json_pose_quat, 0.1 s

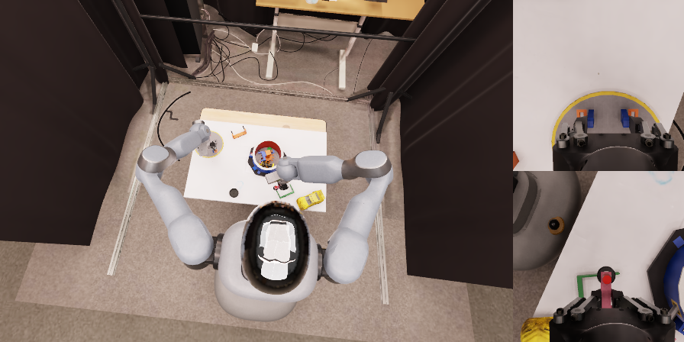R 361 -65 76, -1 0 -100, 91 42 -1, 14. L 549 361 17, 12 3 -99, -24 97 0, 56. Camera -1 42 1400, 31 2 -95, 10 -99 1
{"right": {"position": [0.361, -0.065, 0.076], "rotation": [0.002, -0.537, -0.843, 0.002], "gripper": 0.014}, "left": {"position": [0.549, 0.361, 0.017], "rotation": [0.062, -0.122, 0.991, 0.007], "gripper": 0.056}}

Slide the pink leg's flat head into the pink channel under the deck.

{"right": {"position": [0.362, -0.065, 0.076], "gripper": 0.000}, "left": {"position": [0.549, 0.361, 0.024], "rotation": [0.062, -0.121, 0.991, 0.006], "gripper": 0.043}}
